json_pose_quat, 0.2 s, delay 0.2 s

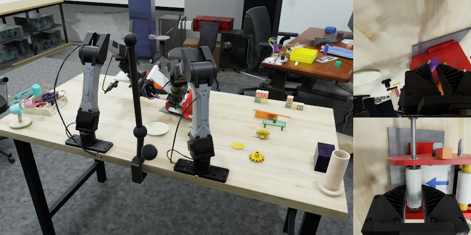R 375 -11 71, 59 22 -78, 81 -15 57, 26. L 403 142 77, 16 -61 -77, 92 -18 34, 14. Camera -879 -484 740, 81 31 -49, 36 -93 0
{"right": {"position": [0.375, -0.011, 0.071], "rotation": [0.125, 0.695, 0.638, 0.308], "gripper": 0.026}, "left": {"position": [0.403, 0.142, 0.077], "rotation": [0.315, 0.758, 0.558, -0.123], "gripper": 0.014}}

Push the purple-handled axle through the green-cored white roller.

{"right": {"gripper": 0.024}, "left": {"position": [0.399, 0.128, 0.076], "rotation": [0.314, 0.759, 0.557, -0.125], "gripper": 0.000}}
